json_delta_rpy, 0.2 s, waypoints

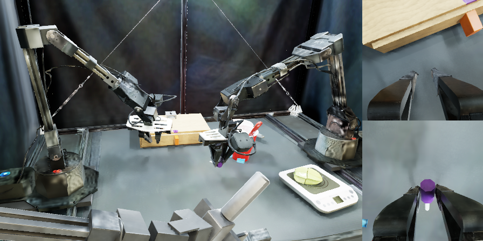R -34 -5 61, 0 8 -100, -19 98 8, 15. L 159 171 62, 53 -23 -82, -40 -91 0, 14. Camera -745 287 525, 90 -21 -39, -23 -97 1

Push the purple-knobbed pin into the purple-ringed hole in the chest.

{"right": {"position": {"x": 33.8, "y": 12.6, "z": 30.0}, "rotation": {"roll": 4.0, "pitch": 9.0, "yaw": -7.6}, "grip": 0.00}, "left": {"position": {"x": 0.0, "y": 0.0, "z": -2.0}, "rotation": {"roll": 0.3, "pitch": 0.3, "yaw": 0.0}, "grip": 0.24}}
